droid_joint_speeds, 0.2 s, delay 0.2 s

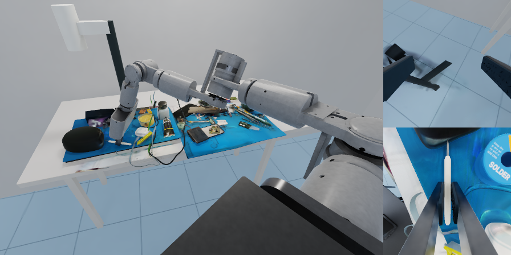R joints -6 83 30 -31 70 79 -22, 653 -202 44, 28 25 -93, 67 -74 0, 8. L joints -80 -91 104 -98 19 43 -23, 516 411 -230, 74 0 -67, 2 -100 2, 94. Torso joints 57. Base. Head -43 38. Camera 40 -39 551, 58 -54 -61, -68 -73 0

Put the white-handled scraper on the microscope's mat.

[-0.01, 0.00, 0.00, 0.00, 0.00, -0.01, -0.01, 0.97, 0.00, 0.00, 0.00, 0.00, 0.00, 0.00, 0.00, 0.00, 0.000, 0.000, 0.000, 0.00, 0.00, 0.00]
